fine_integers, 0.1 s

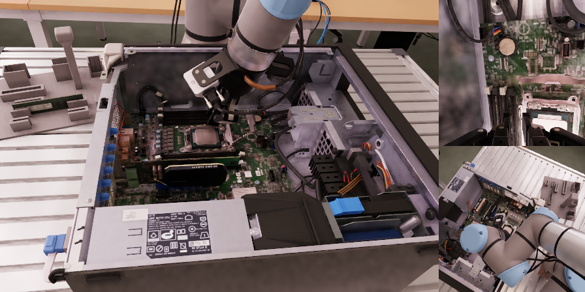R 278 -12 48, -25 -24 -94, 97 -5 -24, 19. Camera 771 -91 474, -68 13 -72, 12 99 7
27761,-1185,4775,-22128,-21593,5424,1902

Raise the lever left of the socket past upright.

27642,-1243,4569,-22126,-21581,5442,1934
